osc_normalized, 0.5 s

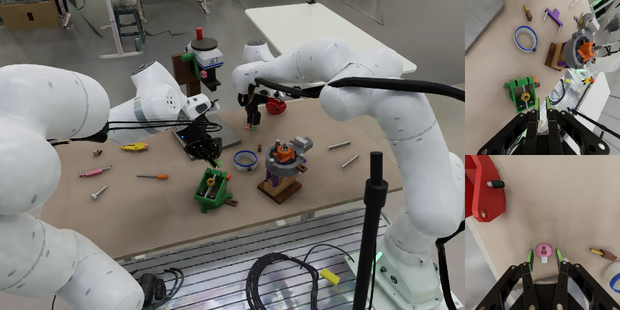R 648 -154 17, -1 0 -100, -100 6 1, 54. L 315 74 159, -17 -46 -87, -59 -66 46, 18. Camera -397 231 834, 72 -21 -66, -28 -96 0

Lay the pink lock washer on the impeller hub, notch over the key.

[0.002, -0.005, -0.020, -0.009, 0.001, 0.001, -0.17, 0.000, 0.000, 0.000, 0.000, 0.000, 0.000, 0.59]
